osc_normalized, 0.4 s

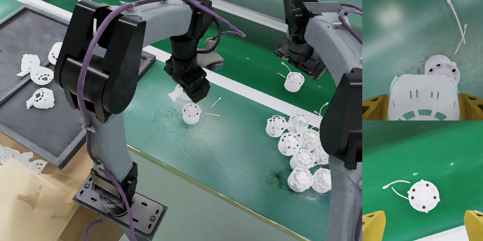R 513 -39 111, 47 -19 -86, -36 -93 0, 72. L 316 203 93, 5 -6 -100, -50 -87 3, 61. Camera -133 8 698, 49 24 -84, 43 -90 0

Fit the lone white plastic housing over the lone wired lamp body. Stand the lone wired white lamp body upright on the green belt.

[0.000, 0.001, 0.002, 0.000, 0.000, 0.000, -0.56, -0.013, -0.062, -0.020, 0.017, 0.039, -0.002, -0.19]
